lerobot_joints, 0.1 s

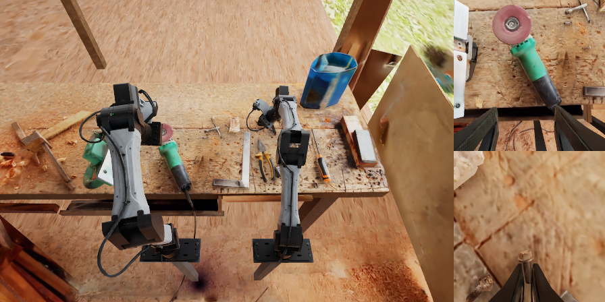R joints -4 156 144 -59 -27 -53, 587 -161 14, 30 44 -85, 81 -59 -2, 10. L joints 12 78 98 -84 5 11, 278 243 300, 45 1 -89, -1 -100 -1, 51. Camera -184 4 918, 56 0 -83, 0 -100 1
{"right_j1.pos": -4.0, "right_j2.pos": 156.5, "right_j3.pos": 143.6, "right_j4.pos": -59.4, "right_j5.pos": -27.2, "right_j6.pos": -53.0, "right_grip.pos": 10, "left_j1.pos": 11.9, "left_j2.pos": 77.6, "left_j3.pos": 98.0, "left_j4.pos": -83.8, "left_j5.pos": 5.2, "left_j6.pos": 11.5, "left_grip.pos": 52}

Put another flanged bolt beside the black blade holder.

{"right_j1.pos": -4.0, "right_j2.pos": 155.5, "right_j3.pos": 141.1, "right_j4.pos": -58.0, "right_j5.pos": -27.0, "right_j6.pos": -53.5, "right_grip.pos": 26, "left_j1.pos": 11.9, "left_j2.pos": 77.6, "left_j3.pos": 98.0, "left_j4.pos": -83.8, "left_j5.pos": 5.2, "left_j6.pos": 11.5, "left_grip.pos": 52}
